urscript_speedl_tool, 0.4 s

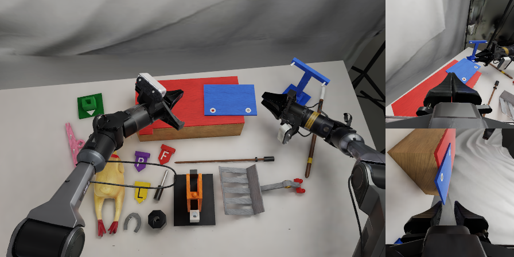R 223 777 466, -78 17 60, -15 -99 8, 25. L -39 678 421, 66 35 66, 71 1 -71, 0. Camera 899, 0 90 43, 100 0 0

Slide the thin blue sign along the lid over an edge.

speedl(in_tool([-0.003, -0.004, 0.022, 0.01, 0.01, 0.00]), a=5) # right
rq_move(192) # right
speedl(in_tool([0.000, 0.000, 0.000, 0.00, 0.00, 0.00]), a=5) # left
rq_move(255) # left
